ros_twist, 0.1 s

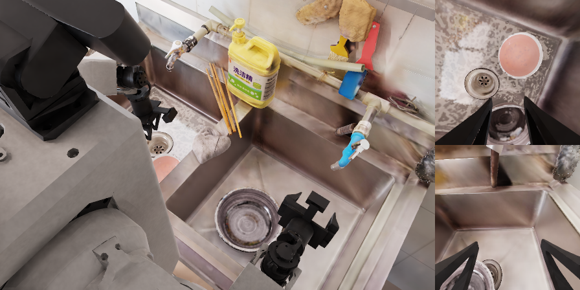R 446 -249 255, 94 0 -35, -1 -100 -2, 89. L 411 286 169, -7 -22 -97, -96 -26 13, 44. Camera 17 -264 1041, 45 33 -83, 60 -80 0

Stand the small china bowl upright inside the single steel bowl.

right_twist: {linear: {x: 0.000, y: 0.000, z: 0.000}, angular: {x: 0.00, y: 0.00, z: 0.00}}
right_gripper: {position: 0.089}
left_twist: {linear: {x: 0.025, y: -0.063, z: -0.115}, angular: {x: -0.18, y: -0.06, z: -0.01}}
left_gripper: {position: 0.042}
